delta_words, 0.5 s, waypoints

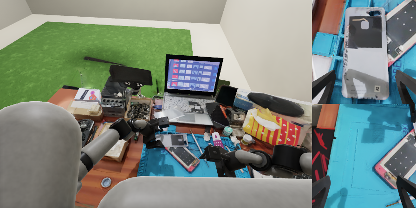R 187 571 209, -66 75 1, 2 1 100, 88. L 36 642 381, 67 74 3, 3 1 -100, 84. Base. Camera 678, 1 73 68, 100 -2 0

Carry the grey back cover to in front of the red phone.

R open 1 L right 1 down 20 near 1 tipaway 0 close 1 B500500500
